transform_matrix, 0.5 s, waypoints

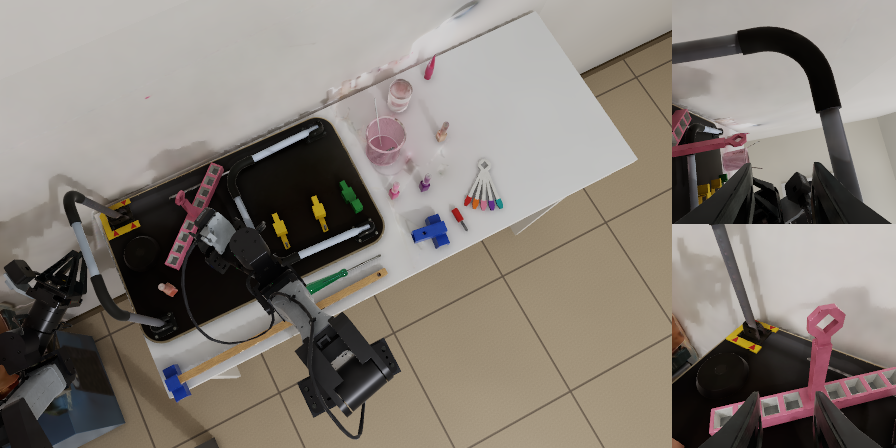R 394 -110 149, 81 49 -31, 51 -86 -3, 32. L 427 112 210, 59 -80 15, -17 5 98, 36. Camera 15 -224 1249, 23 -12 -97, -45 -89 0
right matrix: 0.282 0.511 0.812 0.394 0.131 -0.859 0.495 -0.110 0.950 -0.033 -0.309 0.149; gripper: 0.032
left matrix: 0.791 -0.171 0.588 0.427 0.603 0.055 -0.796 0.112 0.104 0.984 0.146 0.210; gripper: 0.036

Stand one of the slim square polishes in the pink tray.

right matrix: 0.652 0.084 0.753 0.324 0.051 -0.996 0.068 -0.114 0.756 -0.006 -0.654 0.129
left matrix: 0.658 -0.596 0.461 0.432 0.371 -0.277 -0.886 0.100 0.656 0.754 0.039 0.181
